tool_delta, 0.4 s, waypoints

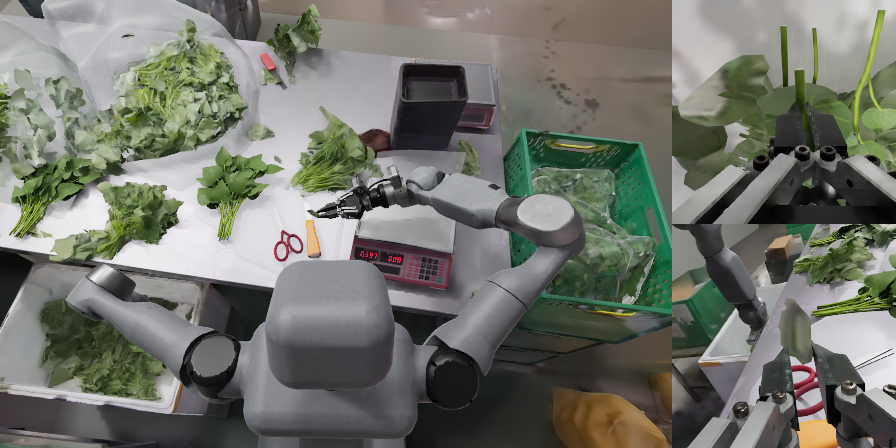R -40 923 519, -95 26 -16, -13 14 98, 17. L -644 1454 293, -17 98 4, -28 -1 -96, 4. Camera 1095, 0 88 47, 100 0 0

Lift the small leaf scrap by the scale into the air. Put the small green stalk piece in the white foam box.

R500500500500500500497 L502499511501501501496
